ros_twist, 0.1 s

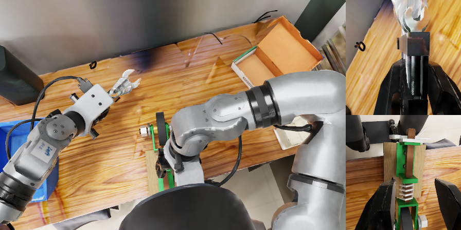R 154 0 118, -22 26 -94, 10 96 24, 41. L 346 108 93, 51 -48 -71, -84 -45 -30, 19. Camera 87 15 698, 30 -8 -95, -27 -96 0

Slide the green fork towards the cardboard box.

right_twist: {linear: {x: 0.007, y: 0.018, z: -0.011}, angular: {x: -0.28, y: 0.03, z: -0.11}}
right_gripper: {position: 0.040}
left_twist: {linear: {x: 0.032, y: 0.019, z: -0.017}, angular: {x: 0.05, y: 0.29, z: 0.26}}
left_gripper: {position: 0.000}
